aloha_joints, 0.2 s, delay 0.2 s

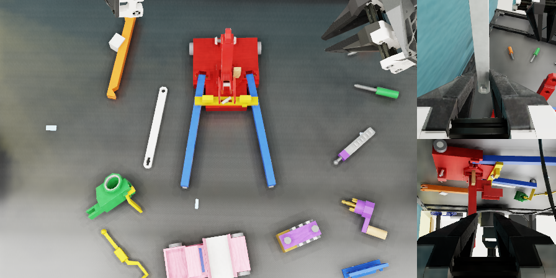R joints -52 -12 44 58 56 75, 182 -173 148, -17 72 -67, -97 -24 0, 16. L joints 45 0 38 54 -37 -45, 262 54 227, 26 -94 -22, -95 -29 9, 12. Camera -149 -10 780, 27 2 -96, 3 -100 -1
[0.781, 0.009, 0.655, 0.941, -0.640, -0.787, 0.21, -0.905, -0.206, 0.763, 1.007, 0.977, 1.317, 0.29]

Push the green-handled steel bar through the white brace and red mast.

[0.771, 0.234, 0.556, 1.013, -0.840, -0.859, 0.00, -0.905, -0.206, 0.763, 1.007, 0.977, 1.317, 0.29]
